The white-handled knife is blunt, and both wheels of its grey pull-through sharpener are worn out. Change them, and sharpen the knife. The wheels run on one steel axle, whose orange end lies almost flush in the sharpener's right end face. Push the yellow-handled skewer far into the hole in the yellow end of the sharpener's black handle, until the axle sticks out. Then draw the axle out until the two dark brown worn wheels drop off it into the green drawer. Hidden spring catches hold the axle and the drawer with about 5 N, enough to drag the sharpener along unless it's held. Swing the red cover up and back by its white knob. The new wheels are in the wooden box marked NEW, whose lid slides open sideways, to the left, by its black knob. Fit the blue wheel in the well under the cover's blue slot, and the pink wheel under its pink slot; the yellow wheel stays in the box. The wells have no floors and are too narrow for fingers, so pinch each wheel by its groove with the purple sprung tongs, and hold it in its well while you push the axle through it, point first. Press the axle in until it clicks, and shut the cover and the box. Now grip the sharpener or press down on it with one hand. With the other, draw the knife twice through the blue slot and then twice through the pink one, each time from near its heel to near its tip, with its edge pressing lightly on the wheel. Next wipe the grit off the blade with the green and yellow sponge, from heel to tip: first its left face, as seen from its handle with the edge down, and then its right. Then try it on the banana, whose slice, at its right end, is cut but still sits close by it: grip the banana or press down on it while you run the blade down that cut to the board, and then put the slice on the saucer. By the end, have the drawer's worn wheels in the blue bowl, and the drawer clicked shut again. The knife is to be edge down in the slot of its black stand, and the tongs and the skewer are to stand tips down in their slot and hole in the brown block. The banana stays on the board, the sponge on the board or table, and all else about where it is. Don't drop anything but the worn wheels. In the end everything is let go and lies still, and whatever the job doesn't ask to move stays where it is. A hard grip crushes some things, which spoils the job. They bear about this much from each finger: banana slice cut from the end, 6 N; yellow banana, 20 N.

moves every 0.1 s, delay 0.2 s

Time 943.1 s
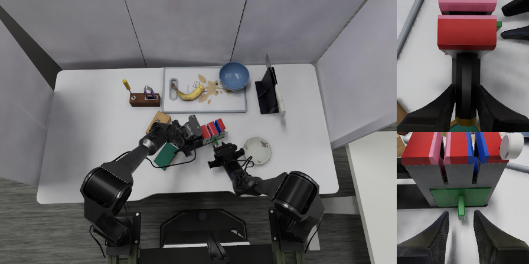C573 R517740316468558575592500539025 L490733320533594511538498407025

R495508511
R497504507
R499501504
R499500501500500501478
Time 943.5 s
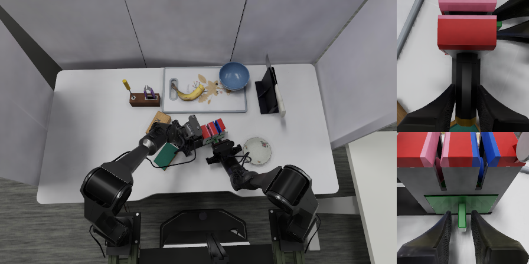C573 R515742319468558575592500540022 L490733320533594511538498407025

R499500501500500501478
R500500501500500501490
R500500501500500501492
R500500500500501501492
